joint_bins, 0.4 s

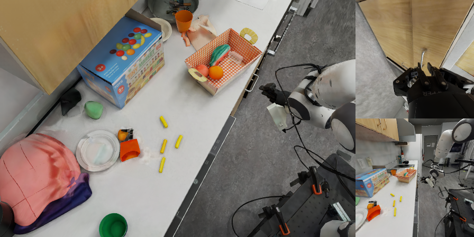R joints 1 38 -27 -125 154 138 -80, 580 -266 -78, 81 -15 -56, 58 21 78, 29. Camera 348 439 906, 34 -29 -89, -65 -76 0

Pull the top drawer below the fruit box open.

126 139 132 141 131 130 130 87
